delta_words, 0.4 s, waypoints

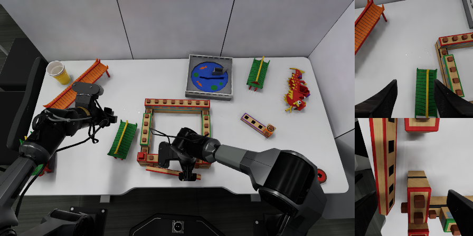R 22 782 199, 6 100 2, 3 -2 100, 97. L -249 649 323, 10 85 52, 98 0 -19, 51. Camera 852, -2 91 42, 100 2 0

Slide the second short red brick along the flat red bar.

R right 8 down 19 near 5 tipnear 2 tipright 2 open 1 L right 0 tipaway 0 open 1
